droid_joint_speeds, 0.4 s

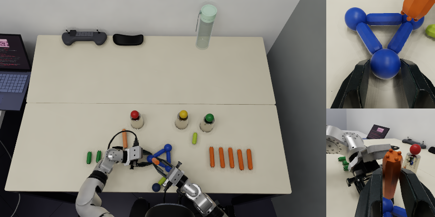R joints -5 -25 37 -26 9 0 11, 241 28 117, 63 77 7, 76 -63 16, 18. L joints -38 51 -50 27 -37 -15 -63, 277 57 19, 1 -88 -48, -100 -1 0, 34. Camera 39 2 1020, 42 -1 -91, -4 -100 -1

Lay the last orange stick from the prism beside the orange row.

[0.46, -0.52, -0.86, -0.79, 0.90, 1.00, -0.34, 0.82, 0.01, 0.08, 0.03, -0.02, -0.03, 0.06, -0.04, 0.38]
